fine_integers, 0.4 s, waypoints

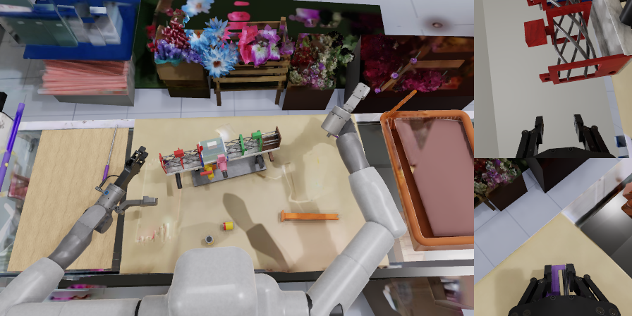R 636 -455 90, 46 -41 -79, -63 -77 3, 20. L 494 265 163, 86 -51 2, 8 9 -99, 43. Camera 41 -40 1125, 40 -1 -92, -3 -100 -1
63601,-45535,8986,26055,-9136,8810,2005,49355,26534,16286,-7868,15921,-15203,4261

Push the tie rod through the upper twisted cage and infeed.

63594,-45550,8970,26055,-9128,8807,0,47039,28450,11633,-12175,15482,-15690,4264
